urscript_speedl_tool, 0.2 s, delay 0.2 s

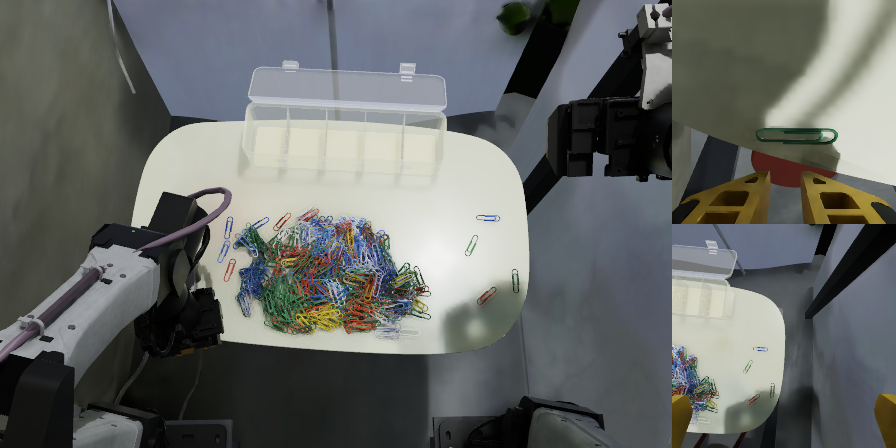R 261 552 270, -1 87 49, 100 -2 5, 94. L -182 868 126, 8 98 -21, 97 -2 25, 14. Camera 878, 0 95 31, 100 0 0

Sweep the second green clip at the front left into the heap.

speedl(in_tool([0.000, 0.000, 0.000, 0.00, 0.00, 0.00]), a=5) # right
rq_move(0) # right
speedl(in_tool([0.004, 0.001, -0.002, 0.00, 0.00, 0.00]), a=5) # left
rq_move(218) # left
